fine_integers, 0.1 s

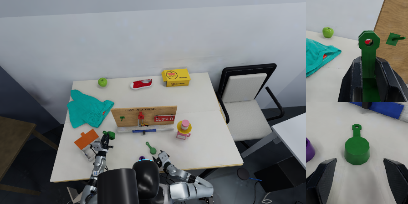R 246 -62 37, 76 50 -42, 55 -84 0, 60. L 348 252 169, 99 -14 9, -16 -94 28, 15. Camera -82 -23 1177, 55 -2 -84, -5 -100 -1
24617,-6192,3742,-23135,-6895,-14761,5991,34762,25150,16882,19207,1400,20624,1464

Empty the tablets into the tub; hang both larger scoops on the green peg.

24233,-5880,3621,-23086,-6959,-14680,6064,35631,22531,17593,20794,1114,20608,0
